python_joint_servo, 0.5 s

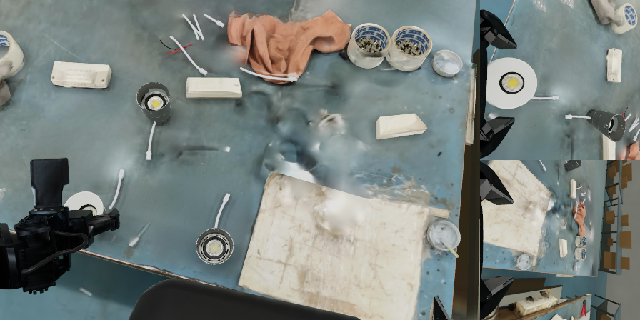R joints 53 -8 -42 -161 -21 52 34, 257 -328 189, 79 23 -57, 28 -96 0, 107. L joints 39 34 21 -140 89 58 59, 265 323 68, 49 12 -86, 23 -97 0, 105. Camera 129 14 847, 37 6 -93, 22 -98 2
right.servo_j([0.927, -0.138, -0.736, -2.814, -0.361, 0.915, 0.585])
right.gripper.move(0.107)
left.servo_j([0.689, 0.588, 0.368, -2.447, 1.552, 1.021, 1.027])
left.gripper.move(0.105)

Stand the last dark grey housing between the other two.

left.servo_j([0.693, 0.593, 0.387, -2.463, 1.598, 1.026, 1.060])
left.gripper.move(0.107)
